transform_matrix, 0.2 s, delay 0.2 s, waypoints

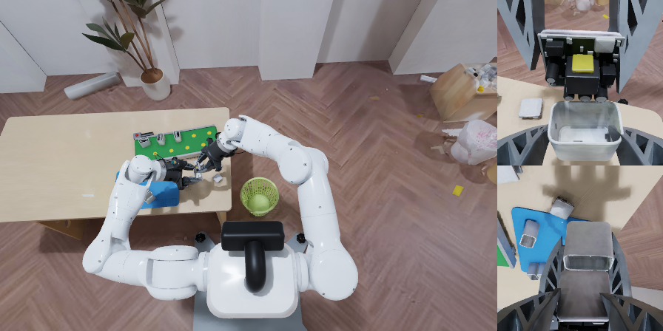R 432 210 220, -19 67 -72, -95 -31 -4, 36. L 421 237 155, 23 -72 -65, -95 -31 0, 46. Camera -83 3 1227, 46 1 -89, 0 -100 -1
right matrix: 0.247 -0.950 -0.189 0.432 -0.678 -0.309 0.667 0.210 -0.693 -0.037 -0.720 0.220; gripper: 0.036
left matrix: 0.202 -0.951 0.234 0.421 -0.616 -0.309 -0.725 0.237 0.761 0.003 -0.648 0.155; gripper: 0.046

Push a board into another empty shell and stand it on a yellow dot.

right matrix: 0.250 -0.949 -0.193 0.428 -0.673 -0.314 0.669 0.218 -0.696 -0.038 -0.718 0.217; gripper: 0.029
left matrix: 0.202 -0.951 0.234 0.421 -0.616 -0.309 -0.724 0.237 0.761 0.002 -0.649 0.155; gripper: 0.040
